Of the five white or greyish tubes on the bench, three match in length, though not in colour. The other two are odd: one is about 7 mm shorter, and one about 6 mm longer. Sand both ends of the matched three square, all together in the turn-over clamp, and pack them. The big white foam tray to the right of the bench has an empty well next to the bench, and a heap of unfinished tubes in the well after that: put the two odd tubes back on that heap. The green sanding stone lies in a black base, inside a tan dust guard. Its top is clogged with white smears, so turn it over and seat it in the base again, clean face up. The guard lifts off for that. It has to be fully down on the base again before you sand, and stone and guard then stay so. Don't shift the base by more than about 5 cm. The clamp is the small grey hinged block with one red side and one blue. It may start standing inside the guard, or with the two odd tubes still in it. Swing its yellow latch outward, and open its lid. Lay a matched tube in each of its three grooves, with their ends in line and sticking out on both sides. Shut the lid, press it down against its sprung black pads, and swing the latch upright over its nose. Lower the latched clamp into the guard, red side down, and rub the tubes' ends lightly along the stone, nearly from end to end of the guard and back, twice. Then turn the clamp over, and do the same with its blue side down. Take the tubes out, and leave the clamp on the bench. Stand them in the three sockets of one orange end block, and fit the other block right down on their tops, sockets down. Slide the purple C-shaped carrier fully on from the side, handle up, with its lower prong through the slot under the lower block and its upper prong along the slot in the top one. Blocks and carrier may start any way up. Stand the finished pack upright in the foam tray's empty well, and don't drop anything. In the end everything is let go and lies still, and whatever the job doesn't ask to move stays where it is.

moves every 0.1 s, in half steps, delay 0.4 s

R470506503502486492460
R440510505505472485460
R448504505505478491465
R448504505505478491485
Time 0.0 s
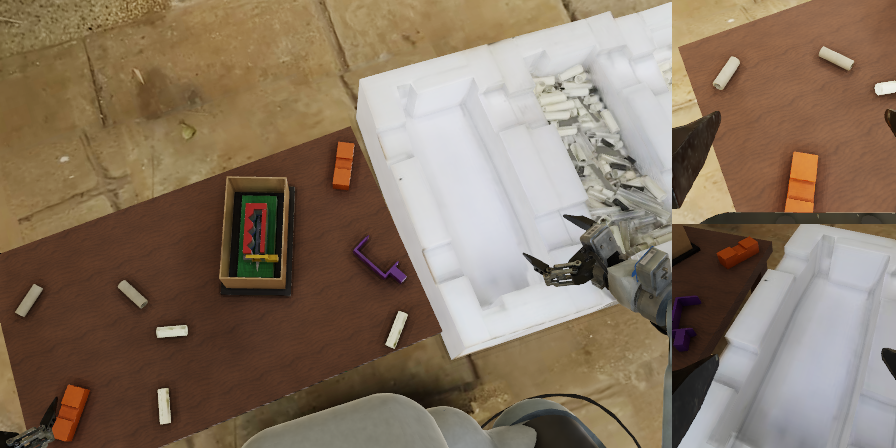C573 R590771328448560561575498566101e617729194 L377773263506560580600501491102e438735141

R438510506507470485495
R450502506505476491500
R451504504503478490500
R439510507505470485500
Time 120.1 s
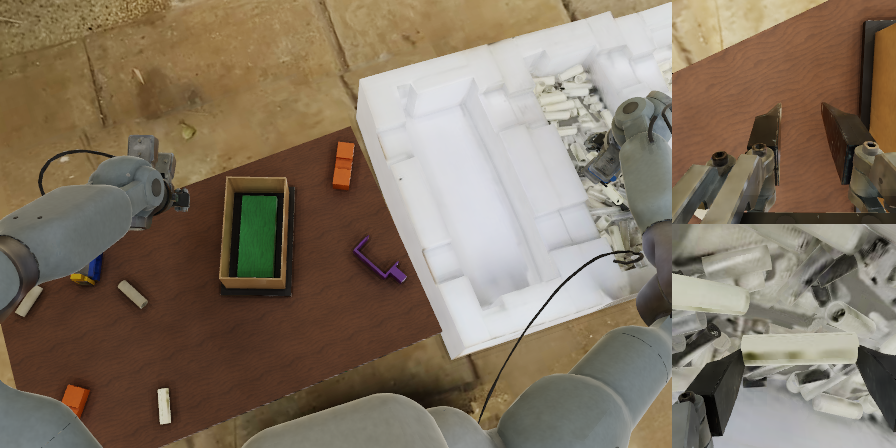C573 R646827385517596520427499568069e620717289 L427793350500597526600500498027e406654272

R507500498
R505500497
R503500497
hold
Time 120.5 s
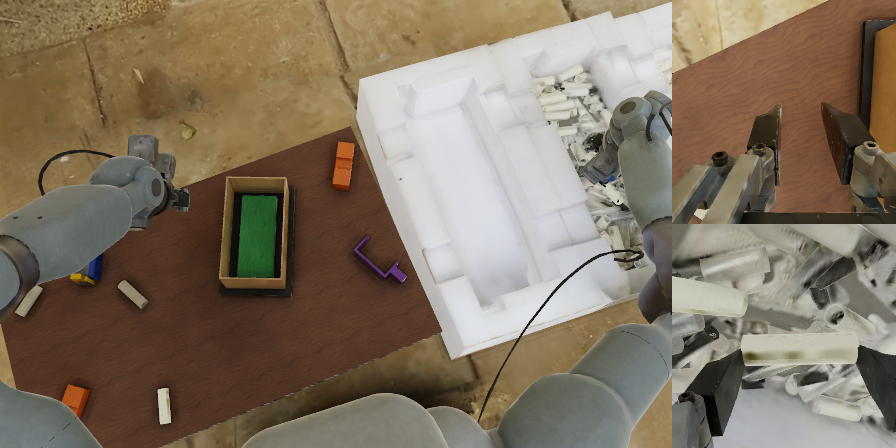C573 R647827385518596520427500568069e620716290 L427793350500597526600500498027e406654272

R505500497
R505500497
R505500497
R505500497
R505500497
R505500497
R505500497
hold
R501504498
R501510498
R501514498
R499516498
R498514499
R500514500
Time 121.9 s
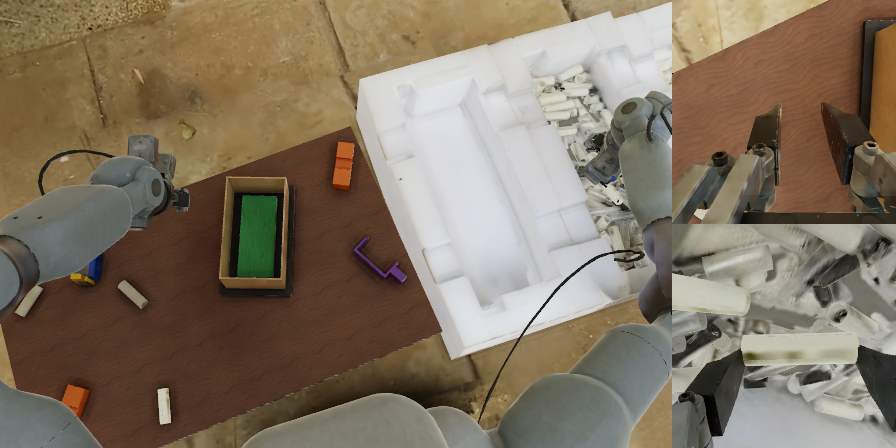C573 R648827385518596520427500568069e620716290 L427793350500597526600500498027e406654272

R498514499
R498512499e493494510
R498512499e492494512
R504512499
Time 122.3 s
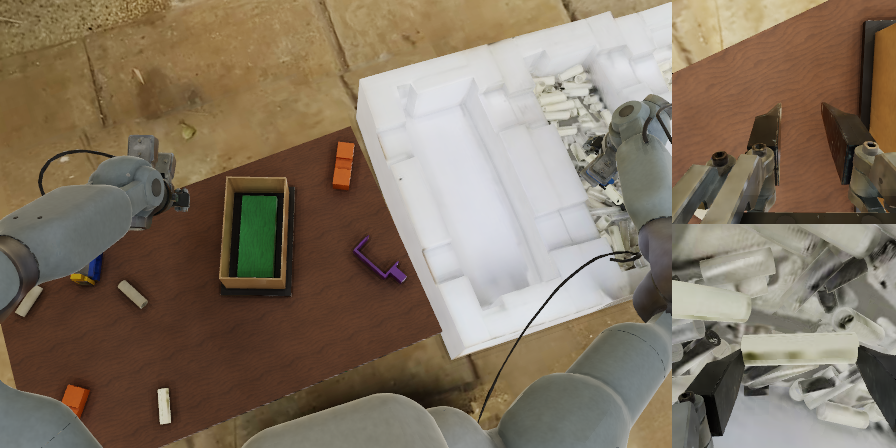C573 R648830384518596520427500568069e618717291 L427793350500597526600500498027e406654272

R502514499
R498514499
R498512501
R499512502
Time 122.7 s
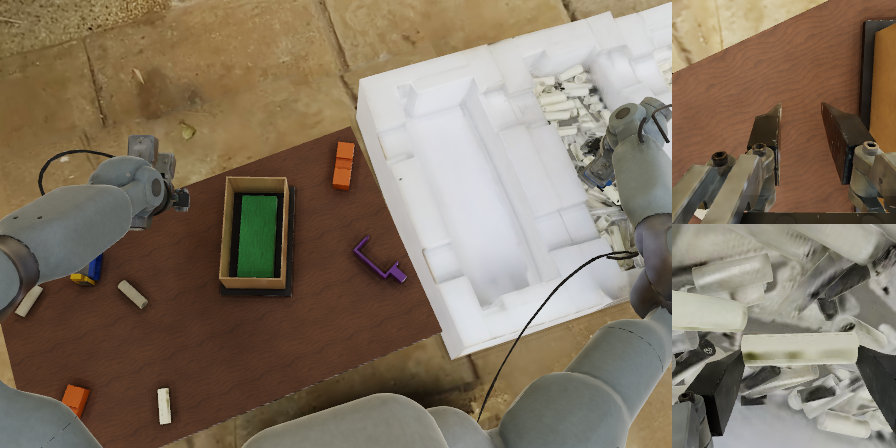C573 R648832384518596520427500568069e617717292 L427793350500597526600500498027e406654272

R498514499
R498516499
R499516498
R500500500
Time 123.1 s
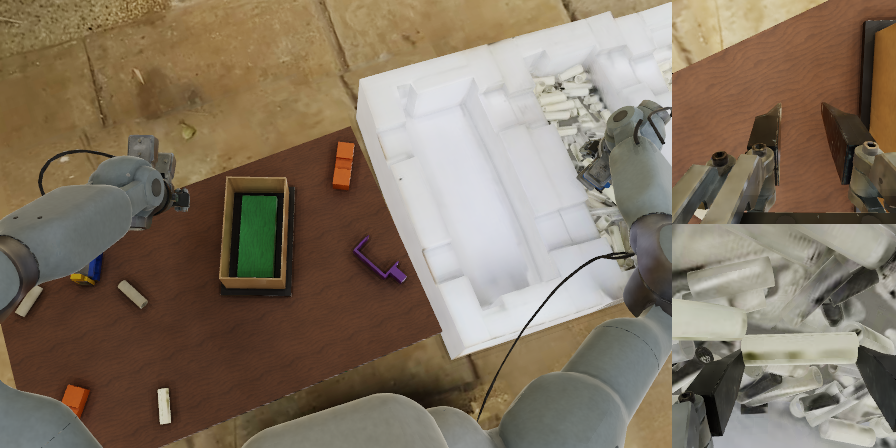C573 R648835384518596520427500568069e615718293 L427793350500597526600500498027e406654272

R500500500
hold
hold
R499502498500500500523
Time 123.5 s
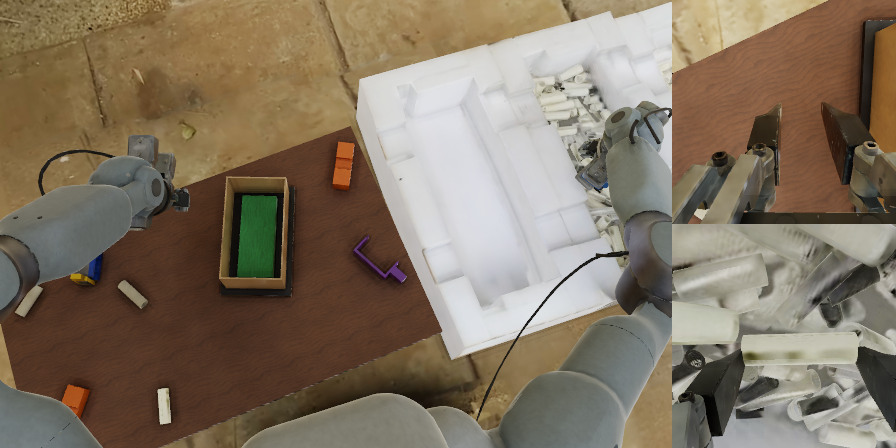C573 R648836385518596520427499568069e613719295 L427793350500597526600500498027e406654272

R499502498500500500523
R499502498500500500519
R503502497500500500506
hold
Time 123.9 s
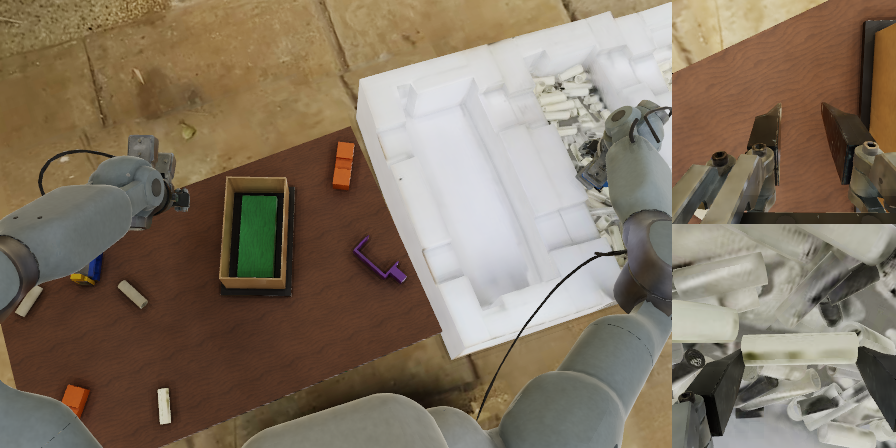C573 R648836385518596520427499568070e613719295 L427793350500597526600500498027e406654272

hold
hold
hold
hold
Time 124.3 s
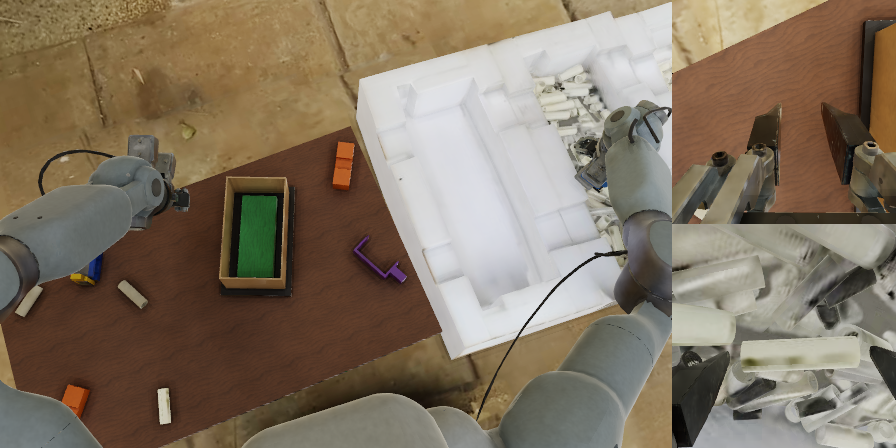C573 R647836385518596520427499568090e613719295 L427793350500597526600500498027e406654272

hold
hold
hold
R498494499 L483502493497516503530
R496486499 L465506485493532508530
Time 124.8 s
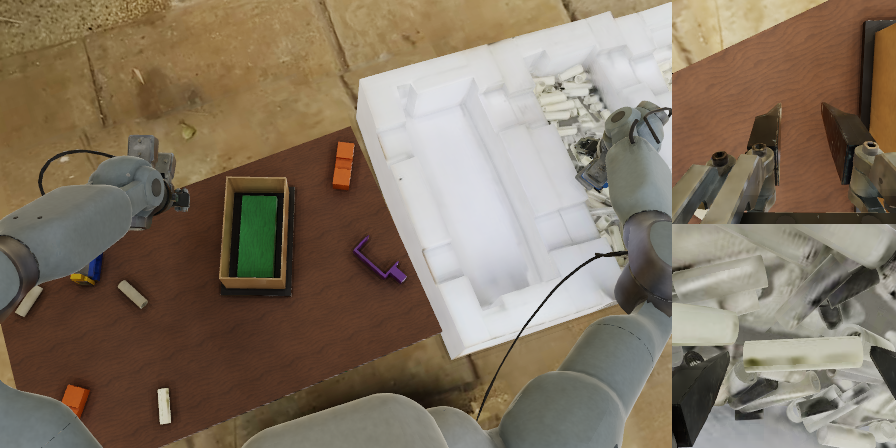C573 R648836385518596520427499568090e614719294 L427793350500597526600500498027e406654272

R496482499 L449506483495534511521
R492484500 L448504484495534509506
R492486500 L451504483493536508500e515484505
R492486500 L450504485493536508500e520484508
R494488500 L448502484495536509500
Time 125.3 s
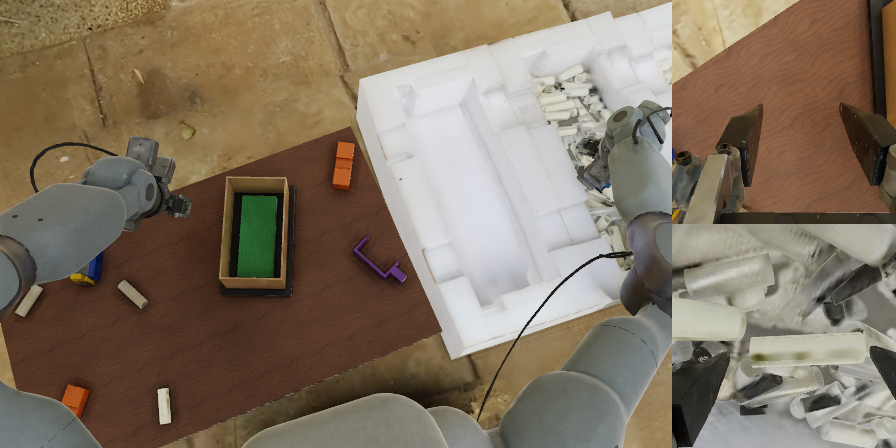C573 R648834385518596520427500568090e615718293 L423794348501597523598504482053e406653272

R494488498 L446504484495534509500
R494488498 L451504483493536508500
R496488501e511482499 L453504484494536507500
R494490500e510482501 L452504486494536507500
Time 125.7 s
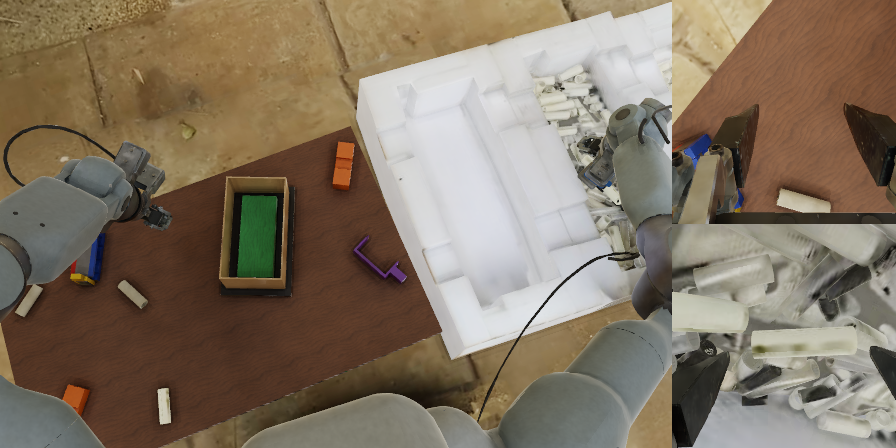C573 R647831384518596520427500568090e618716291 L413796344501598518587508452056e408651273

R497488503 L449506483494536507500
R495490503 L451506483494538507500
R495490503 L452508479493538504500e487514496
R495490503 L453508482493536504500e483516495
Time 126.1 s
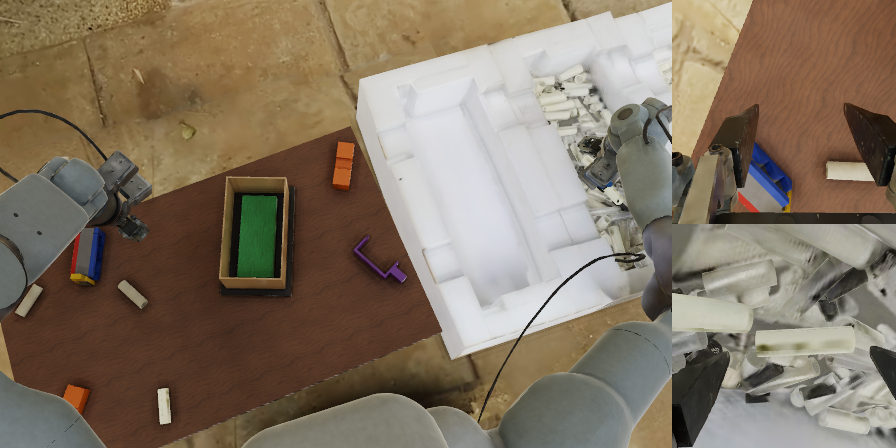C573 R647830383518596520427499568090e620714290 L405796340501599514573509432056e409651273

R498492501 L453506484495534503500
R497492503 L455506484495536503500
R497492503 L451508481493536504500
R495496503 L469506486495520503500
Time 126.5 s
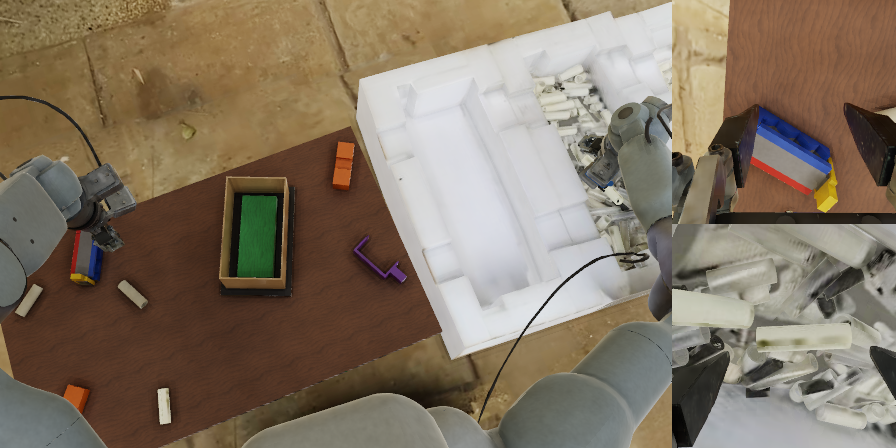C573 R647828383518596520427500568090e621713290 L396797337500600509550508414056e408652273

R497496503 L472504489498518501500
R497496503e503486505 L472504489496524501500
R498496501e503486505 L467506486495522503500
R499494504 L481504492498512501500e489508495
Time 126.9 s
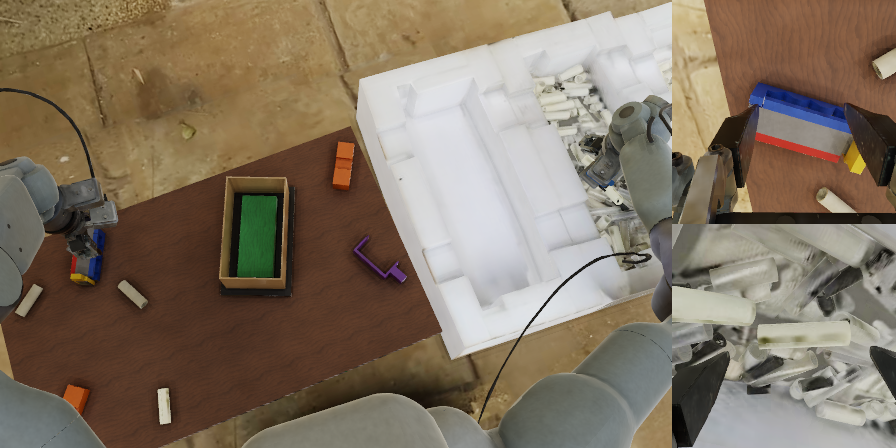C573 R646827383518596520427500568090e622712290 L387799333500600505527504404056e407655273

R496496505 L485502493498510501500e489508495
R496498505 L489502497498512499500
R497498503 L489502497498510499500
R497498503 L485504493498508499500
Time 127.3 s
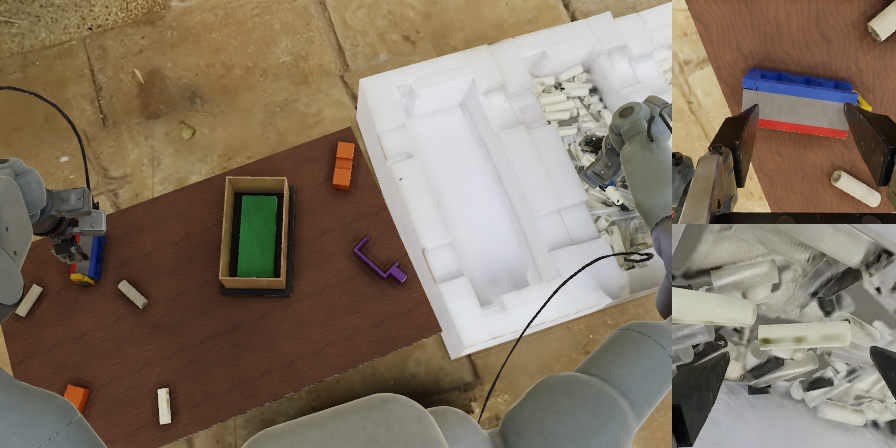C573 R647827382518596520427500568090e622710290 L383799331500600502513502401056e406657274

R497498503 L485504493498510499500
R497498503 L485504493498510501500
R497498503 L487502494499508502500
R499498504 L491502495
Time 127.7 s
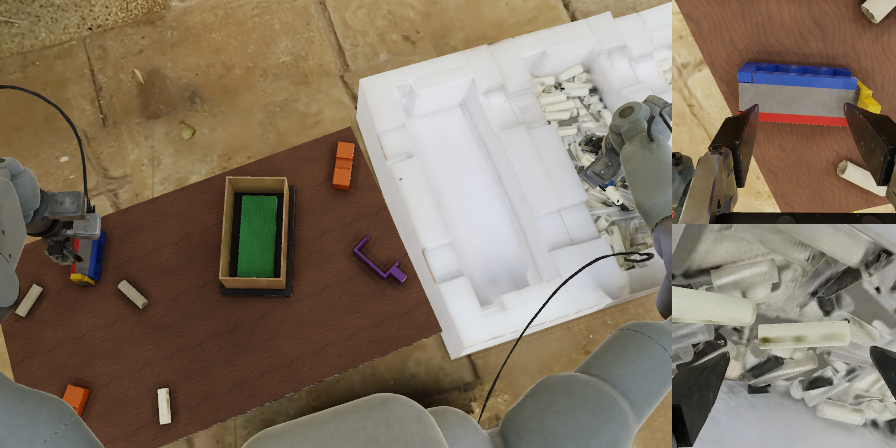C573 R646827382518596520427500568090e622710290 L381799331500600501505501400056e405658273

R499498504 L497502497
Re501490504
Re501490504
R504498501
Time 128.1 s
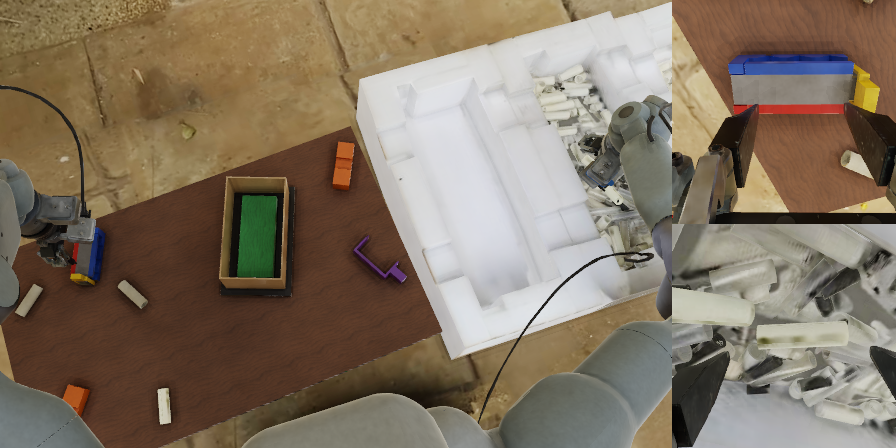C573 R646827383518596520427500568090e622710290 L378800329500600500499500400056e405659273

R504498501
hold
hold
hold
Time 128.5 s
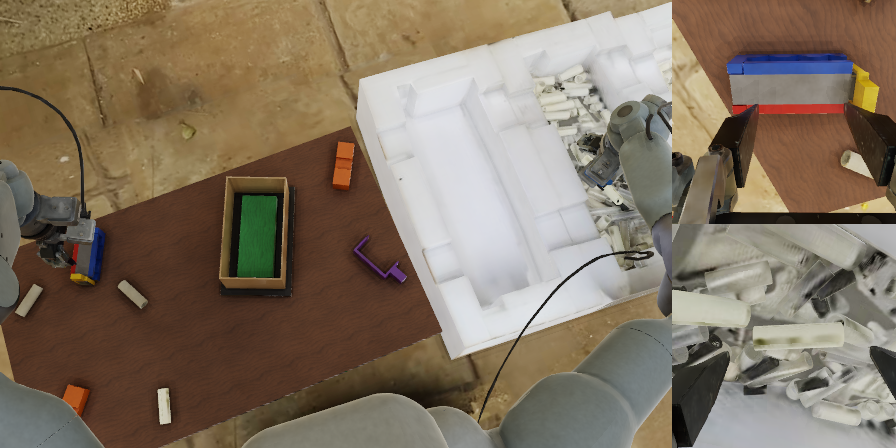C573 R646827383518596520427500568090e622709291 L378800329500600500499500400056e405659273

L499508498
L499516498
L499520496
L499520496
L501520498
L501522496
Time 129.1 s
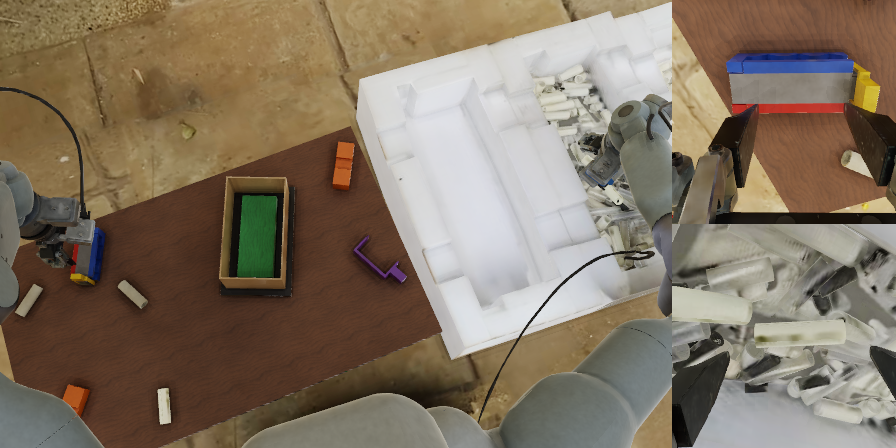C573 R646827383518596520427499568090e622709291 L378801329500600500499500400056e404659273

L501520496
L501516498
L500506494511500499500
L501498490523500499500
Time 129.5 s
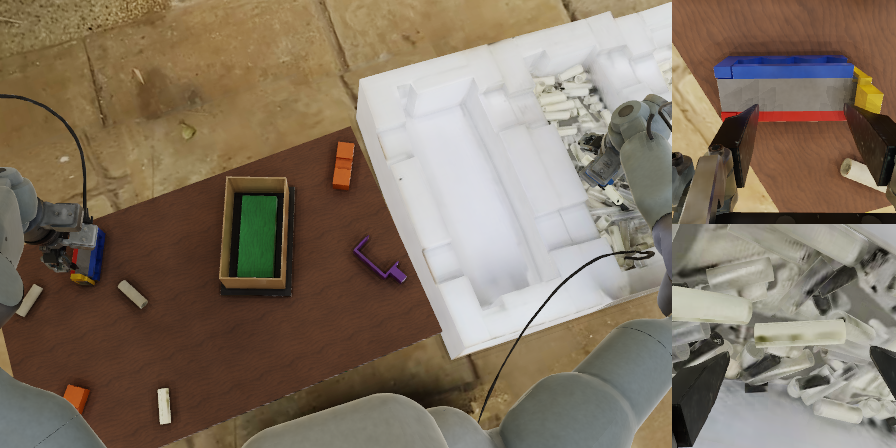C573 R646827383518596520427499568090e622709291 L378805328500600500498500400056e404662274

L501494482517500499500
L506496479517500499500
L504492487525500499500
L502496478517498499500e468480459
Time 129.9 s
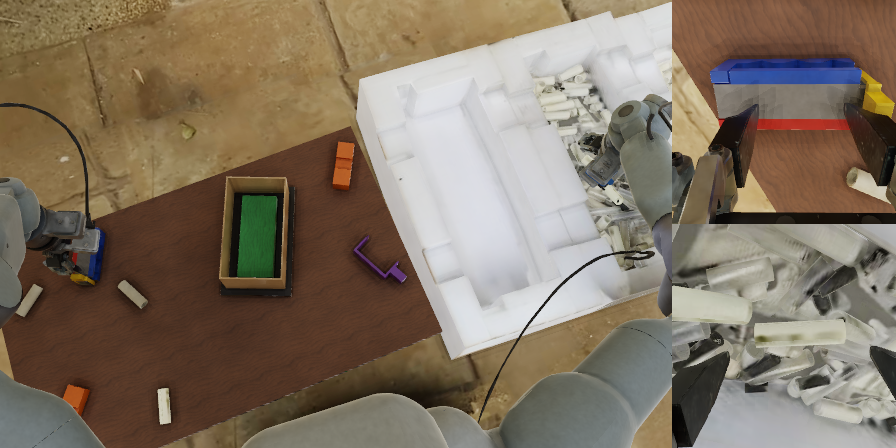C573 R646827383518596520427499568090e622709291 L377807328500600509498509400056e402661272

L506496479517500499500e469486457
L509492490528500498500
L507494485518500497500
L504498478515500498500
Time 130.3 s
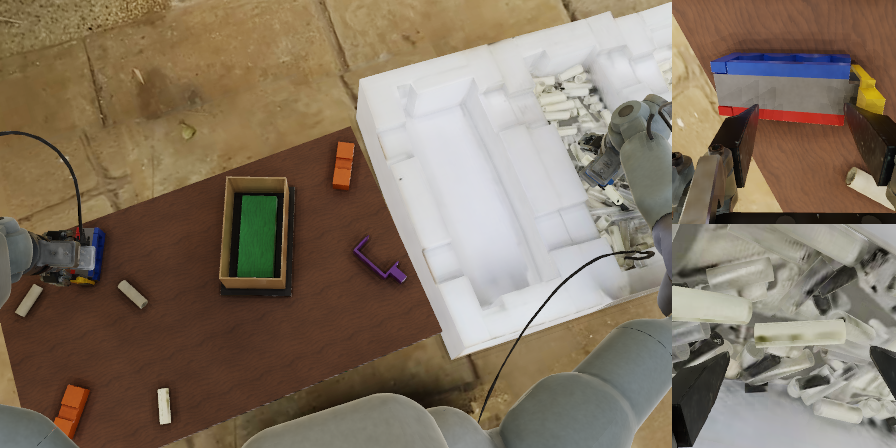C573 R646827383518596520427499568090e622709291 L376806324499597522498522403056e397655264

L503490490527500500500
L502496480517498499500
L504498478515498498500
L502488492527500500500
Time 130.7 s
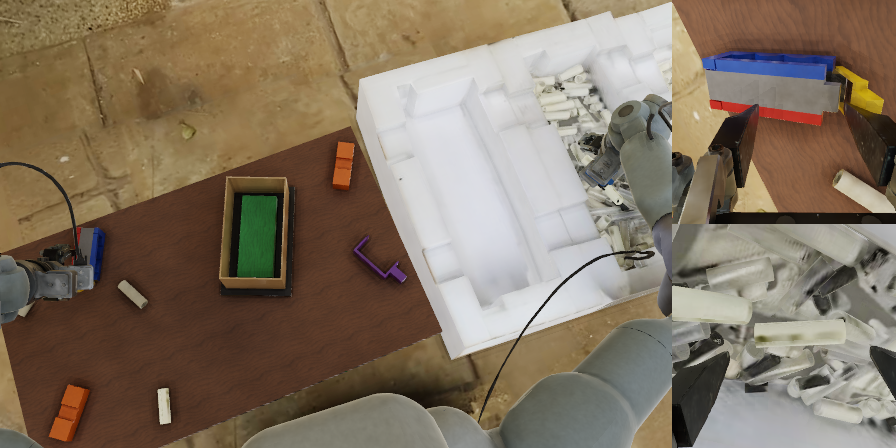C573 R646827383518596520427499568090e622709291 L378804323501592538497538408056e391654256

L499498481519498499500
L503510489
L504510507
L501512511
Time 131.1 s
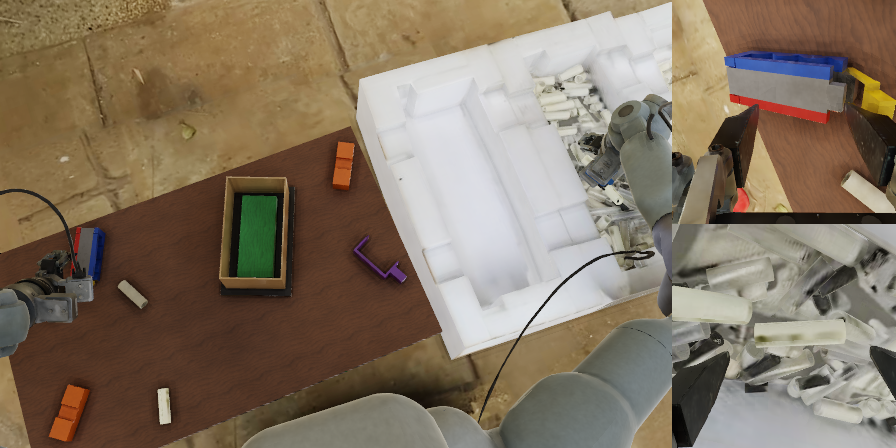C573 R646827383518596520427499568090e622709291 L377803321500584554498554416056e387654251

L500512513
L500512513e496514501
L500512513e496514501
L498508506
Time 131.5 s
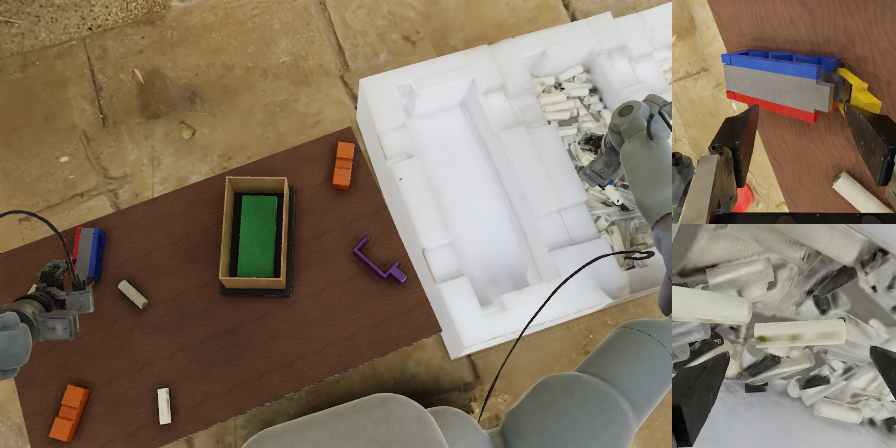C573 R646827383518596520427499568090e622709291 L378805319500583556499556417056e385656248

L498506506
L500508508
L500508508
L502508509
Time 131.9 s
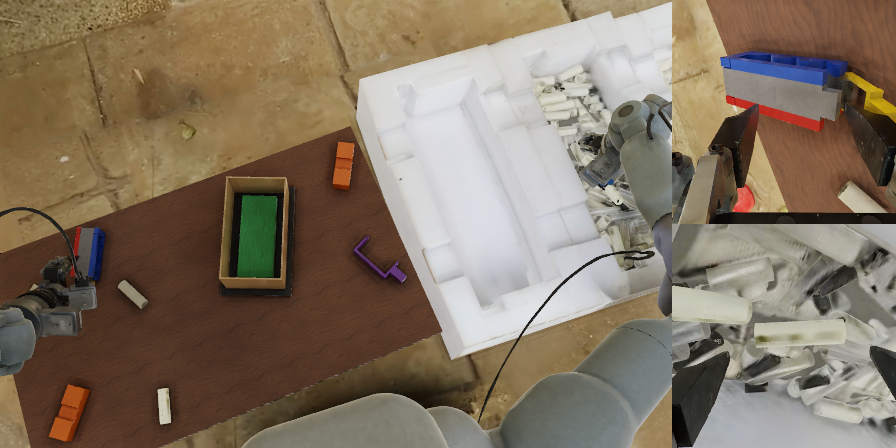C573 R646827383518596520427499568090e622709291 L378807321500583556499556417056e384659249

L502508509
L502508507
L501504504
hold
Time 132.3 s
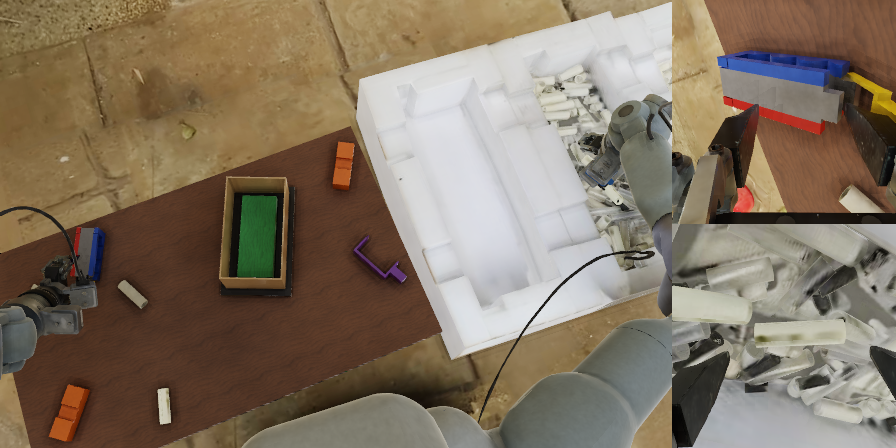C573 R646827383518596520427499568090e622709291 L377808322500583556499556417056e384660250

hold
hold
L503488503
L503476503
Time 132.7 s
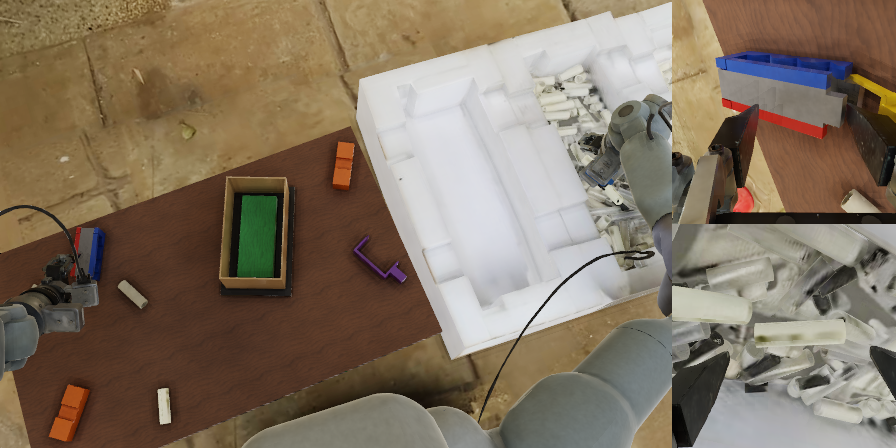C573 R646827383518596520427499568090e622709291 L377809323500583556499556417056e385660250

L502464507
L500460508
L500452515
L499448516
L500442529
L500440535e502466480
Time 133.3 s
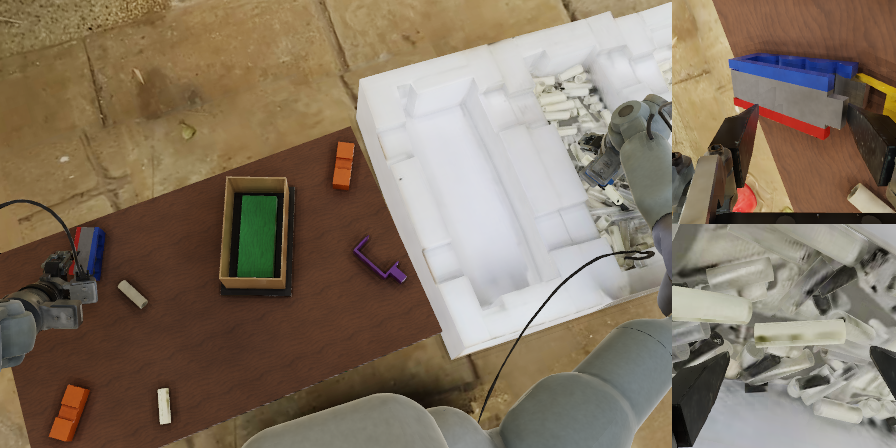C573 R646827383518596520427499568090e622709291 L378805324500583556499556417057e385657249

L498442548e505474485
L498446556
L498454564
L498460568
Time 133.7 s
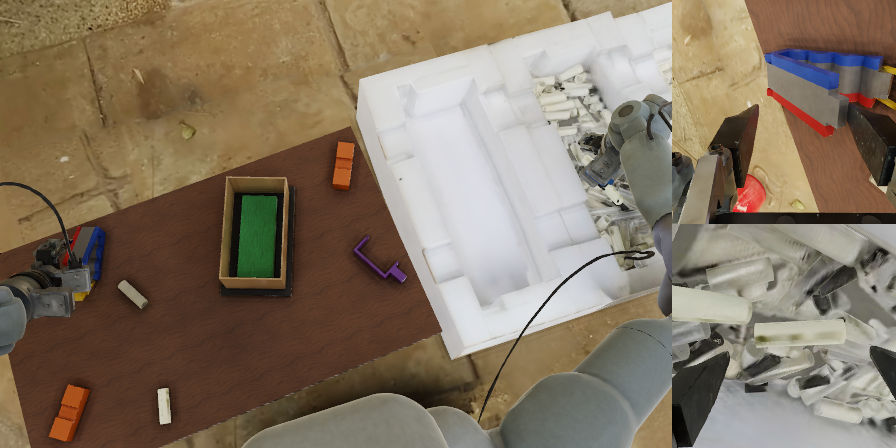C573 R646827383518596520427499568090e622709291 L378794328500583555499555417057e386650247

L499474565
L498488554
L498494543e502516515
L496496526e498512506
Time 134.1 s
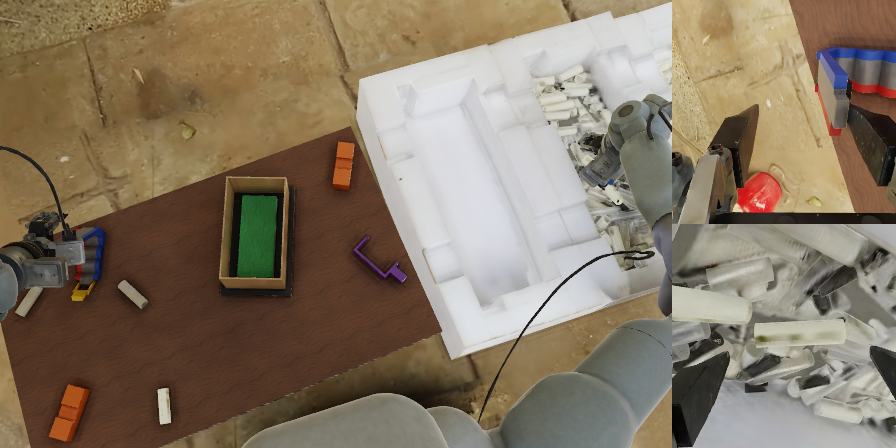C573 R646827383518596520427499568090e622709291 L378786338500583555499555417057e388647247

L498498522
L499504518
L500504521
L501502519
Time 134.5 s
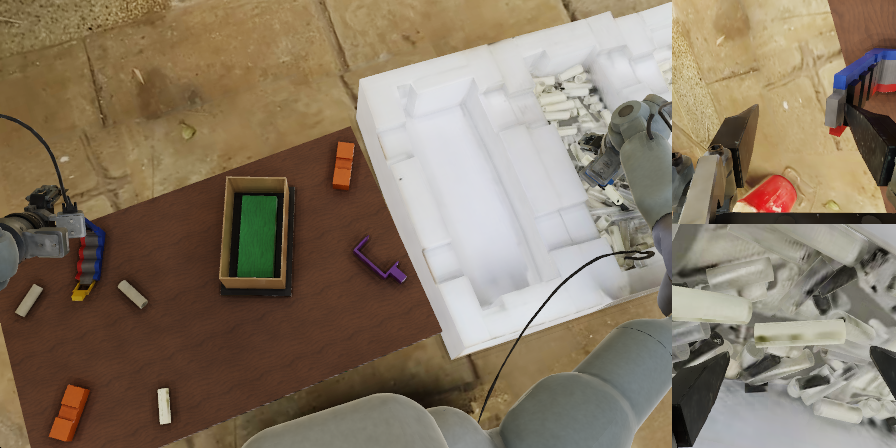C573 R646827383518596520427499568090e622709291 L378783348501583556499556417057e390648252

L500502515
L500502513
L498502512
L498502512
